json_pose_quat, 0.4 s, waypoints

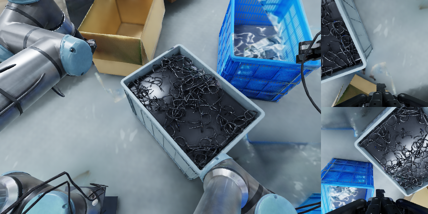R 373 -371 771, 45 2 -89, 2 100 3, 0. L 514 279 625, 24 -2 -97, -30 95 -9, 0. Camera 52 -19 1126, 45 3 -89, 1 -100 -3
{"right": {"position": [0.373, -0.371, 0.771], "rotation": [0.232, 0.014, 0.973, 0.011], "gripper": 0.000}, "left": {"position": [0.514, 0.279, 0.625], "rotation": [0.120, -0.159, 0.980, -0.029], "gripper": 0.000}}

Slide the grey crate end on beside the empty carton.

{"left": {"position": [0.565, 0.233, 0.436], "rotation": [0.021, -0.307, 0.952, -0.009]}}
